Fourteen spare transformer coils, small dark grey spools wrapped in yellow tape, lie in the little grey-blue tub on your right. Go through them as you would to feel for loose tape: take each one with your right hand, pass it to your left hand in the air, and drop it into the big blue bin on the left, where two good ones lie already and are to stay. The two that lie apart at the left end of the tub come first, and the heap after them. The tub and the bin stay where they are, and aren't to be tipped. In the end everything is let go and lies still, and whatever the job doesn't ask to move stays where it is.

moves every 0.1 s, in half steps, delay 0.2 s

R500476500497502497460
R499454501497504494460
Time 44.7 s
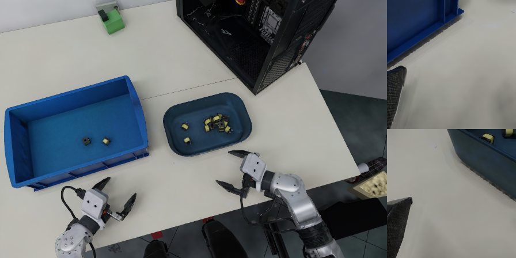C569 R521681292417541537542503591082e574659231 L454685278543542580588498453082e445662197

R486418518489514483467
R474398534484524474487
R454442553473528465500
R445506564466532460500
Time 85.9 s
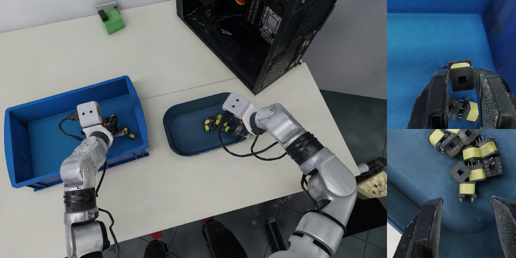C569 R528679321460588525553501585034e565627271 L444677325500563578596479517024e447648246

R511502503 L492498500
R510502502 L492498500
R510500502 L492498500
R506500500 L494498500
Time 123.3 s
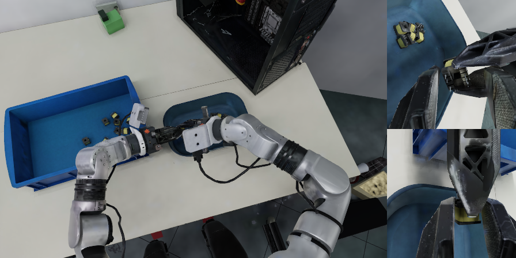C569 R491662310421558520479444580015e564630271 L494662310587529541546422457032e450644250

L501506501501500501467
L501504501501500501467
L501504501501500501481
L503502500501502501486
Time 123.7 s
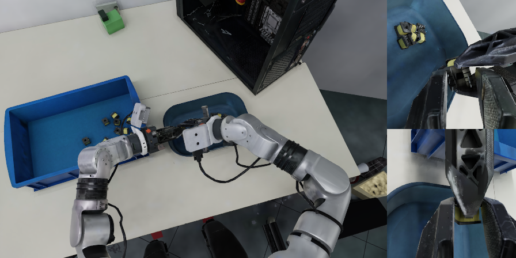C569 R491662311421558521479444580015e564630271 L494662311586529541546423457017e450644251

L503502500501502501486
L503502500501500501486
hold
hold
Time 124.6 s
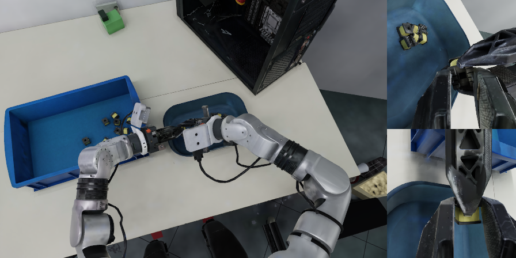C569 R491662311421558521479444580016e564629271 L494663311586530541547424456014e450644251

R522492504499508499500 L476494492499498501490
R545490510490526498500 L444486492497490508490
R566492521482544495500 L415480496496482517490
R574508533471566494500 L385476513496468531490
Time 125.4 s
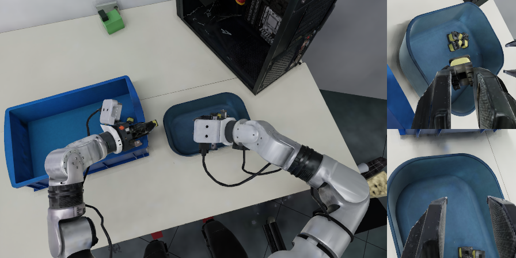C569 R502662314432564535509460591029e568626268 L473658314567548556571436469014e443639248

R577552557461590487500 L385554537489428567490
R571554548464582487500 L425574522493444552490
R563554540468574489500 L453578514498458540490
R553546528475558490500 L464564506500474527490
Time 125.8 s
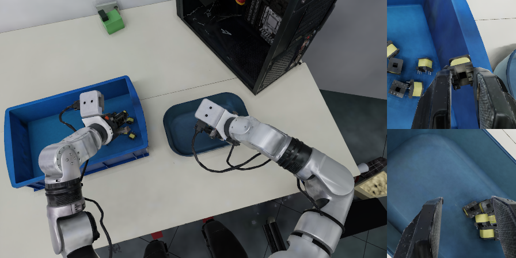C569 R510669321454576546547477585034e564627271 L455664322525568569593464501014e444637249

R540538517482542492500 L477542505502484517490
R529520511492524494500e484516504 L484520504502492511520
R522508507497512494500e494512500 L487510501501496507520
R521504505499506493500 L489502500500500506515
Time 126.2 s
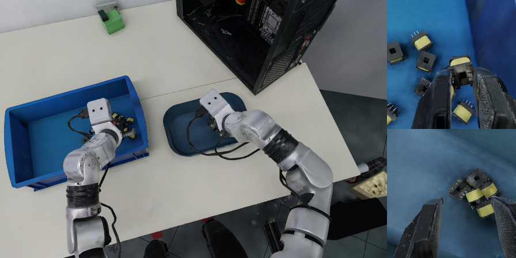C569 R516678326473585545574488566034e557631275 L451676323500571571596480519016e448646248

R524500508502506493500 L490502498
R518502505502504493500 L490502498
R517502504502504493500 L487500498
R515504502500502494500 L492498500
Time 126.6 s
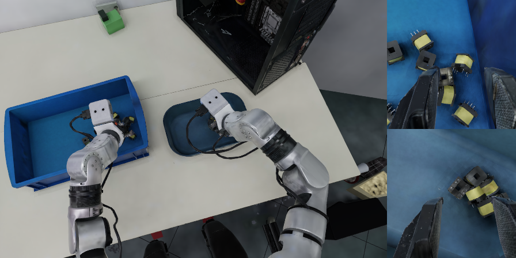C569 R516679327474586545576489564034e556632275 L451677324499571571596482519032e448646248

R510502502 L494498500
R507502502
R506502500
hold
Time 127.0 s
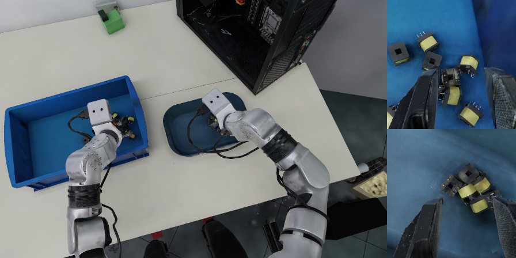C569 R518679327477586546576487563034e556632275 L449677324498571571597483520032e448646248

hold
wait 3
R497510508
R494520517
R496522525
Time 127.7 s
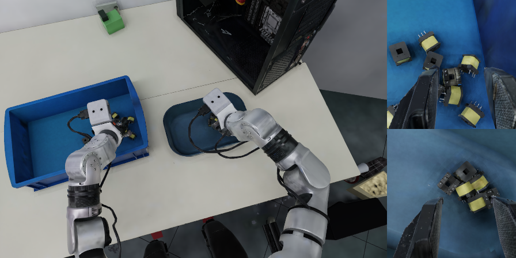C569 R519679327477586545576487563034e556632275 L449677323498571571597483520032e448646248

R493516525501502499500
R492524527
R489534526
R492534529
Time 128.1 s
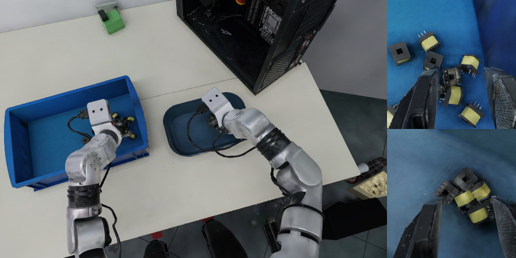C569 R518684330478587545577487563034e552633276 L449677323498571571597483520032e448646248

R494528529
R493520522
R502522511
R507516505500500494500
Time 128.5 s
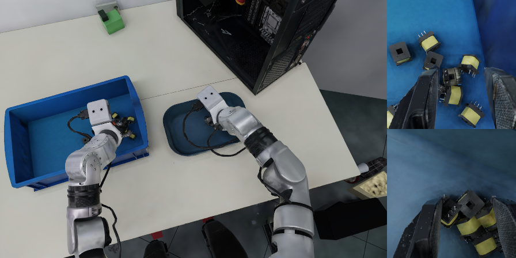C569 R514688335475586546577488563034e546635277 L449677323498571571597483520032e448646248

R508512500499500493500
R509510498497500494500
R510510496497502494500
R507510496
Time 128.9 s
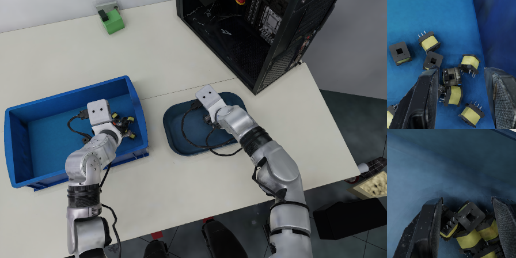C569 R513689336475585546577488563034e543635277 L449677323498571571597483520032e448646248

R507510496
R509510498
R507510496
R507510496499500496466
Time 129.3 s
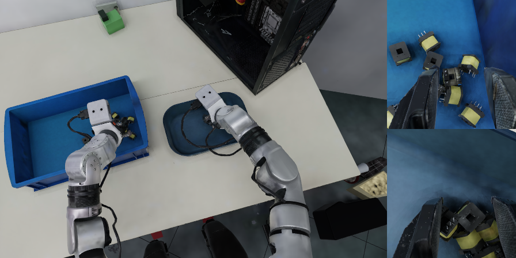C569 R513689336475585546577488563034e543635277 L449677323498571571597483520032e448646248

R507508496499500496466
R509508498499500496480
R503510492
R503508494
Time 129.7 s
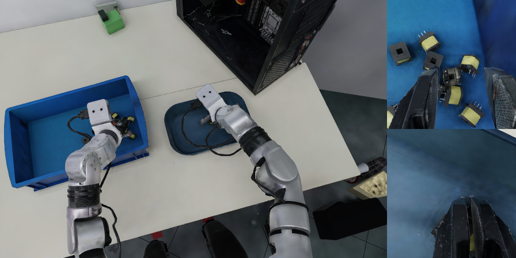C569 R514689337477585548577486563001e543635277 L449677323498571571597483520032e448646248

R503506494
R503508494
R500506494
R503508494
R503508494
R502504493497500500535
R503500494497500500535
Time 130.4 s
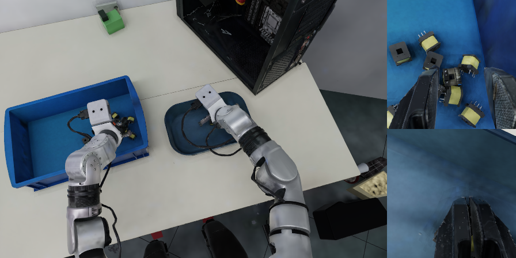C569 R514689337477585548576485563000e543635277 L449677323498571571597483520032e448646248

R504482496497502500525
R506464500500504500506
R499452501503494497500
R483440505507484499500
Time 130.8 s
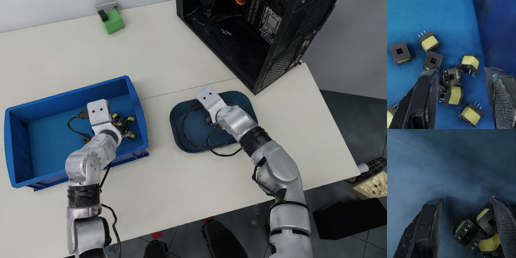C569 R516690335480587545576486563034e543634277 L449677323498571571597483520032e448646248

R480442502510468493500
R483450494510458488500
R486460488515442475500
R487464482515428470500
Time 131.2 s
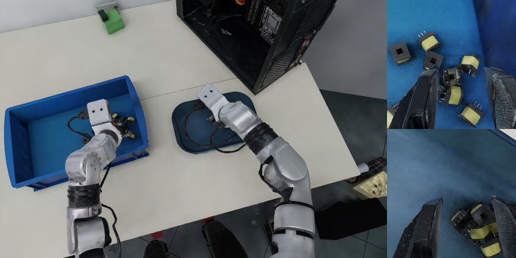C569 R517684334480588543572483568034e546631278 L449677323498571571597483520032e448646248

R487470480517420465500
R488474478519418464500
R487480474519418464500
R484480474517416465500
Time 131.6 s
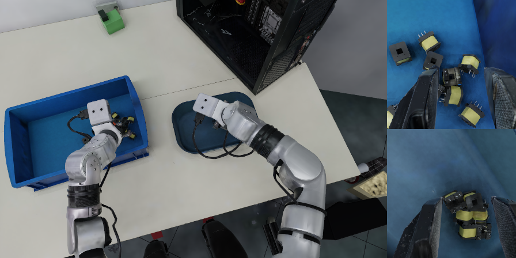C569 R518680329482590540532467589034e551626277 L449677323498571571597483520032e448646248

R485482478514424468500
R482484481513430472500
R485488489511446479500
R485490495509460486500
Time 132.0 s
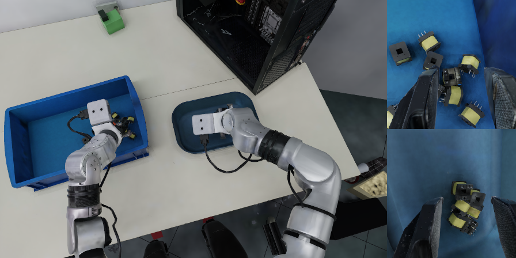C569 R518680324484591538482460590034e555621276 L449677323498571571597483520032e448646248

R484488501507476496500
R484484504506488500500
R484480506504492504500
R484480506504494504500
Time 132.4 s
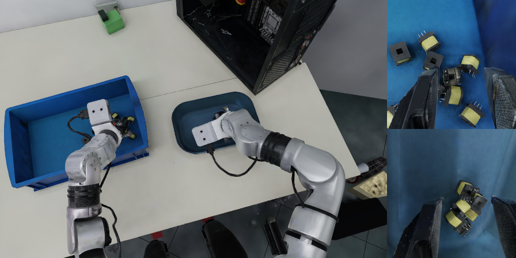C569 R518681322486592537461460583034e556620275 L449677323498571571597483520032e448646248

R484480506504494504500
R486480508504496504500
R486486505503498506500e503506500
R490490504e504506499
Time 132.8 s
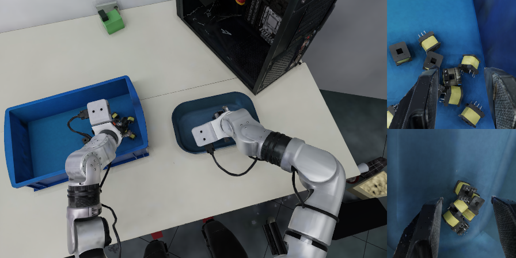C569 R518680322485591537460460582034e556620275 L449677323498571571597483520032e448646248

R493492504
hold
hold
hold
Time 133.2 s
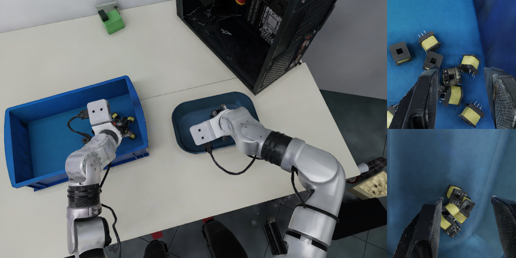C569 R516678323482591538460458581034e556620275 L449677323498571571597483520032e448646248

R510496502490506507500
R518492505482514513500
R528488507471524524500
R531488504463528528500
R527488505468524527500
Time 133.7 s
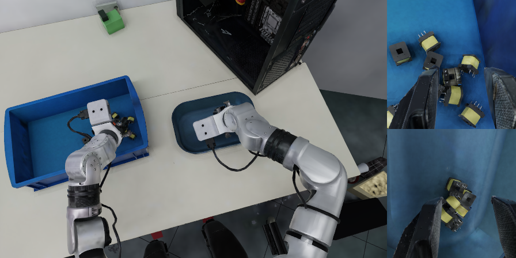C569 R519677324481592534466461586034e557620275 L449677323498571571597483520032e448646248

R518488505474518521500
R506502503485510514500
R494516503493504507500
R490528501
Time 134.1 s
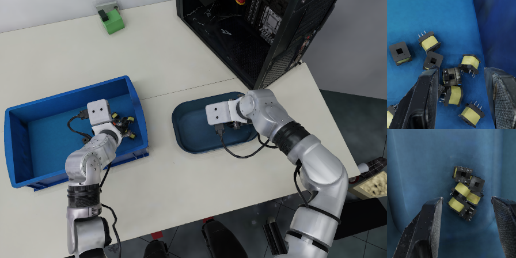C569 R523675325473594522481472594034e558621275 L449677323498571571597483520032e448646248

R487528504
R490530507
R488532508
R491528505
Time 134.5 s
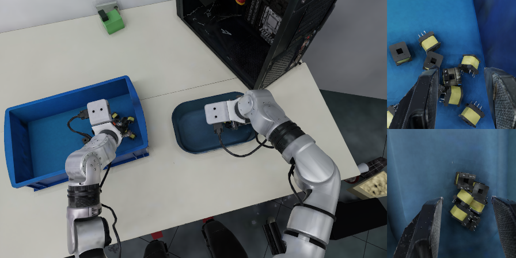C569 R522678326471594520483475595034e555623276 L449677323498571571597483520032e448646248

R493520504
R496512501
R497508500
R499506499
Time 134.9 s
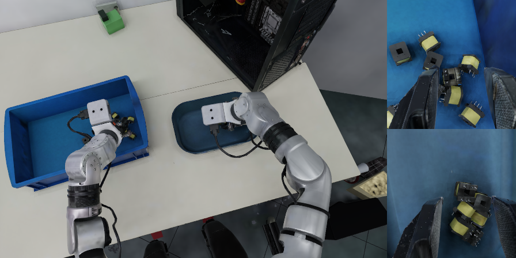C569 R520682327471594519484475596034e553626277 L449677323498571571597483520032e448646248

R499506499
R499506499
R500504500
hold
hold
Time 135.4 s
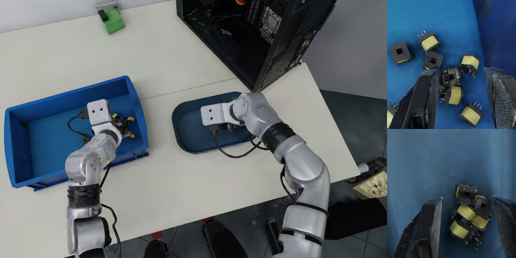C569 R520683327471594520484475596034e552626277 L449677323498571571597483520032e448646248

R500502500500500500466
R500502500500500500465
R500502500500500500480
hold
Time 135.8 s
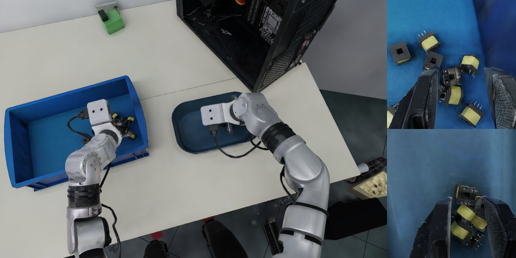C569 R520683327470594520484475595010e552627277 L449677323498571571597483520032e448646248

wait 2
R500500500500500500535
R500498500500500500535
R500480500500500500524
R500460500500500500505
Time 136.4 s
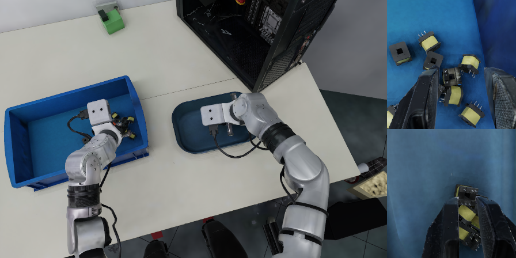C569 R520683327470593520484475595010e552627277 L449677323498571571597483520032e448646248

R501448499499500501500
R506448497498502504500
R519458488499506523500
R531466480500508541500
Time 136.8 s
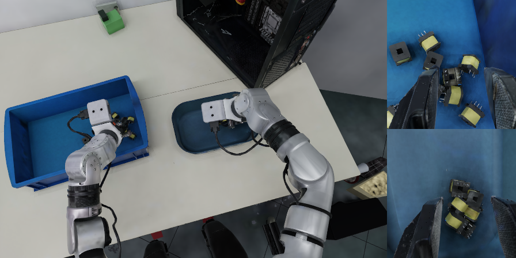C569 R520677327471594520484475595034e555624276 L449677323498571571597483520032e448646248

R522482480499506544500
R505490485503502538500
R493490495503500524500
R492488500502500514500
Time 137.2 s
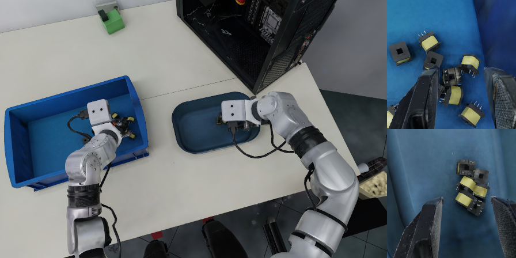C569 R528675324457588521494474596034e564623272 L449677323498571571597483520032e448646248

R491488502501500507500
R494492503
R496492501
R496492501
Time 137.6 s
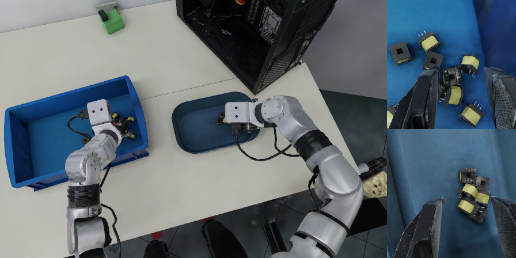C569 R527674324451584521496473596034e565624271 L449677323498571571597483520032e448646248

R497494500
hold
hold
hold
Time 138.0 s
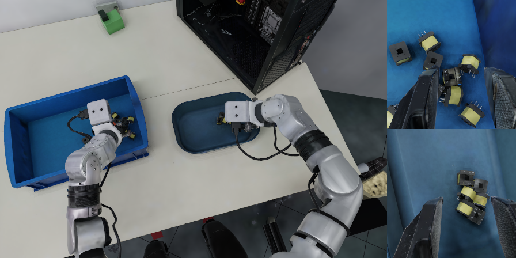C569 R526673324449584521496473596034e565624271 L449677323498571571597483520032e448646248

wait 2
R493512504505498482500
R483524508507494464500
R475538514511490438500
R478546517513488426500
R493542520513492431500
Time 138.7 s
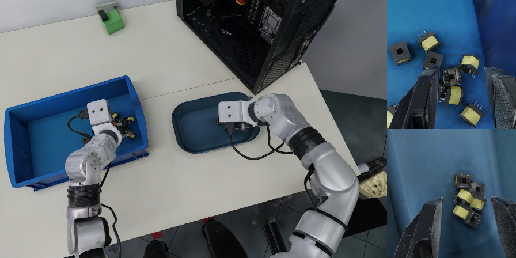C569 R523675325458588522491472595034e562623273 L449677323498571571597483520032e448646248

R496532517511494444500
R513534520509500465500
R512538525507502480500
R512538525506502492500
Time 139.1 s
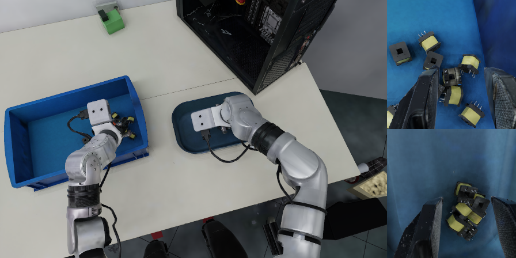C569 R518682326488596524474473593034e549624278 L449677323498571571597483520032e448646248

R509536522506500495500
R509524516504498496500
R508516514504498496500
R508508512503498494500
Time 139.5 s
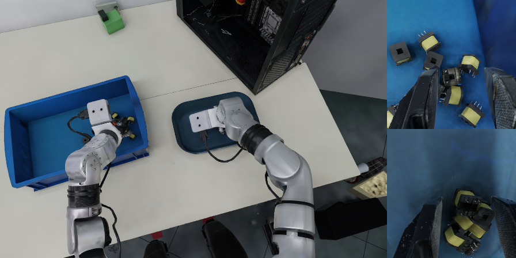C569 R518689328492596525475474593034e544628278 L449677323498571571597483520032e448646248

R505504509503498494500
R507502505503498494500
R506502503503498494500
R504502502503498494500
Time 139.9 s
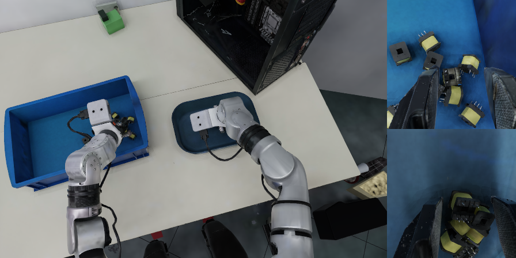C569 R519691330492596526475473593034e543630278 L449677323498571571597483520032e448646248

R507500505503498494500
R506500503503498494500
R506500503
R503500503503498497466
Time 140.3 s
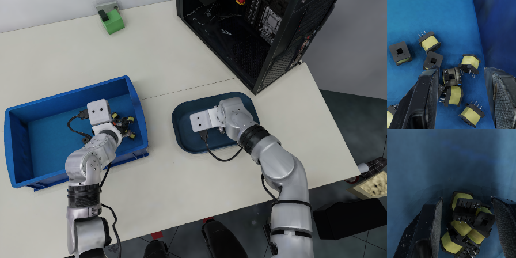C569 R519691330492596526474473593034e543630278 L449677323498571571597483520032e448646248

R500500503501498499466
R499500501500498500480
R500500500500500500484
R500500500500500500484
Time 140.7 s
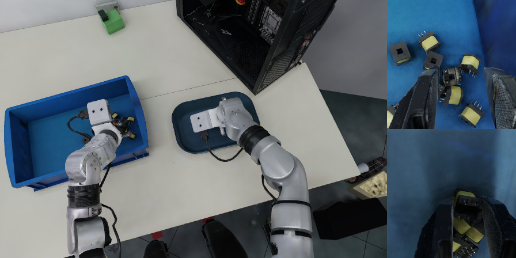C569 R519691330494596527473472592017e543630278 L449677323498571571597483520032e448646248

R499500499500500500484
hold
hold
R500486497500500503490 L505478493500504494500
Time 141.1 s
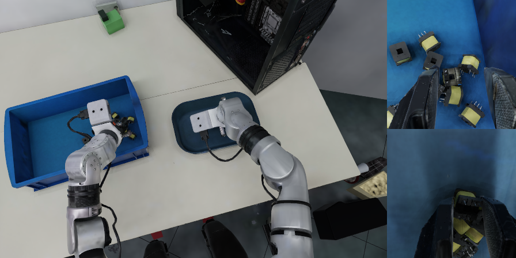C569 R519691330494596527473472592017e543630278 L449677323498571571597483520032e448646248

R499474496500498506490 L509456486500510489500
R485450487501494516490 L539428472503528470500
R470434476502490526490 L568414459506542456500
R438424456505482544490 L599426448508556444500
R411424441507474558490 L616442446508560438500
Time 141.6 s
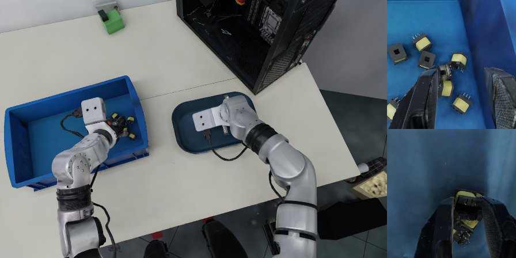C569 R521686329490595528472470591017e548627277 L451669320510570571596475511032e445644247

R395424433508470568490 L620462444507560437500
R390426430510470573490 L621474446504560436500
R394430437508472568490 L612488460505554444500
R399430443509474563490 L604500475505548449500
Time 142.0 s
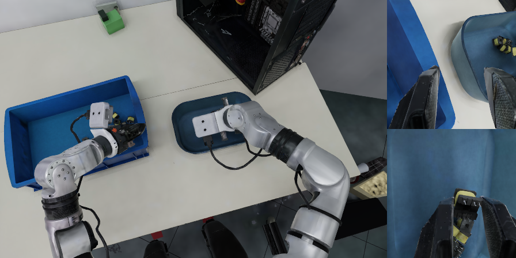C569 R510674321458586530473457586017e559622274 L470659311557555562579443478032e442643245

R421440461508480547490 L577512492503532465500
R446454474506488536490 L554514502501520477500
R467470487503494521490e503514497 L527504505500508489500
R479480492501496513490 L511502503500502494500
